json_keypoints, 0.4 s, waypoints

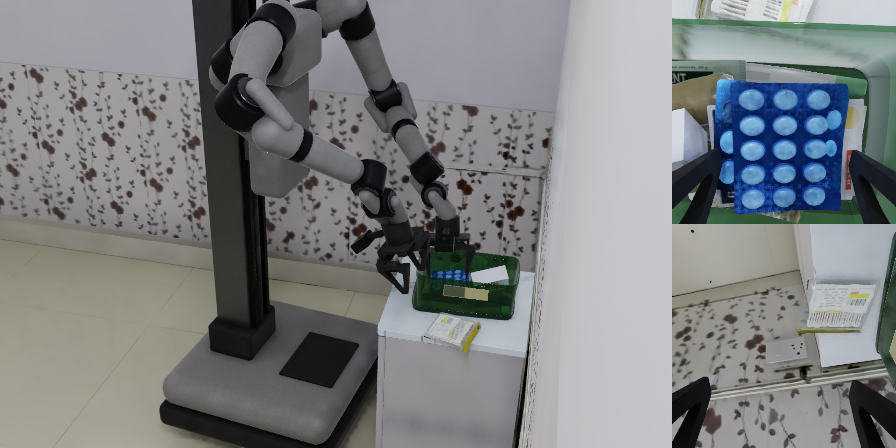R 435 -231 178, 32 4 -95, 8 100 6, 88. L 458 -13 68, 15 -28 -95, -98 -20 -9, 82. Base. Camera 844 -1650 1091, -33 82 -47, 93 38 0
{"right": {"points": [397.2, -235.2, 292.2, 431.2, -284.6, 175.1, 439.4, -177.2, 181.9]}, "left": {"points": [440.3, 20.3, 182.1, 408.3, -23.2, 63.5, 507.8, -3.3, 73.1]}, "base": [0.0, 0.0, 0.000]}

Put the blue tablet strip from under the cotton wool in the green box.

{"right": {"points": [397.2, -235.2, 292.2, 431.2, -285.6, 175.0, 439.5, -176.4, 181.9]}, "left": {"points": [439.0, 26.9, 237.1, 410.1, -19.5, 118.8, 509.0, 0.0, 130.5]}, "base": [0.0, 0.0, -0.001]}
